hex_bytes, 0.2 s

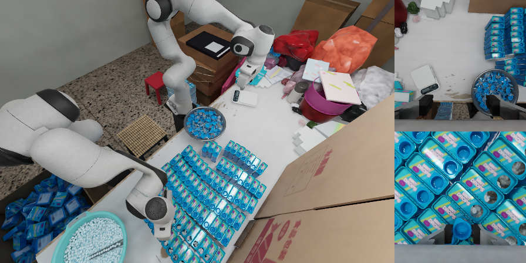R -136 842 51, -1 100 0, 4 0 -100, 28. L 284 595 692, -2 100 -1, -66 -2 -75, 78. Camera 957, 0 85 53, 100 0 0

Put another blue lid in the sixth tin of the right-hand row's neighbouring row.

7FA7FF843800800800A91800800800800800800000
